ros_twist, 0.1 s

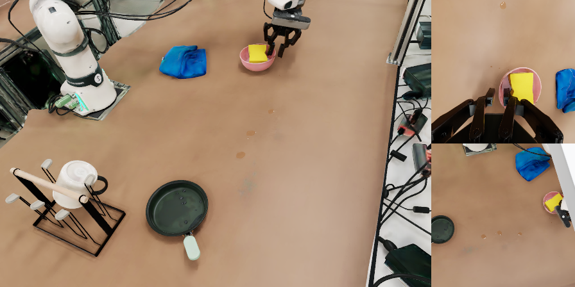R 577 386 55, -24 -11 -97, -91 -34 26, 20. Camera 867 -608 730, -35 56 -75, 91 41 -13

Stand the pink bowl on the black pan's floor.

twist: {linear: {x: -0.002, y: -0.003, z: -0.011}, angular: {x: 0.00, y: 0.00, z: 0.00}}
gripper: {position: 0.020}
